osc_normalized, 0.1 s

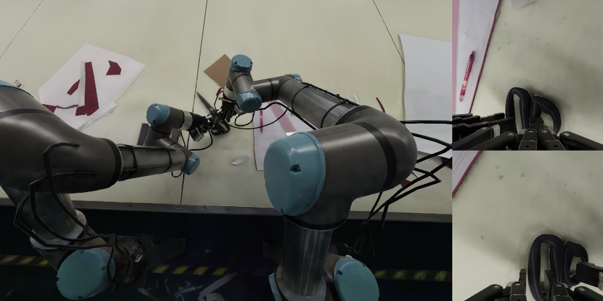R 600 6 33, -10 18 -98, -52 83 21, 25. L 559 58 35, 31 -56 -77, -38 67 -64, 0. Camera 114 -17 782, 40 2 -92, 3 -100 0

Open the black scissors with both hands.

[-0.001, -0.003, -0.008, 0.000, 0.000, 0.000, 0.43, 0.000, 0.001, -0.004, 0.000, 0.000, 0.000, 1.00]
